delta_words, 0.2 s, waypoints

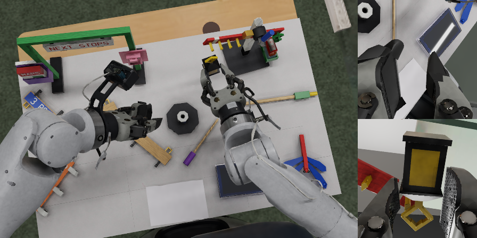R 81 997 285, -27 38 89, -92 17 -35, 34. L -54 921 156, 69 69 24, 70 -55 -45, 17. Camera 1186, 0 99 17, 100 0 0

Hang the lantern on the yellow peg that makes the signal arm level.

R right 3 down 1 away 5 tipnear 1 cw 3 tipleft 3 close 20 L right 0 open 1
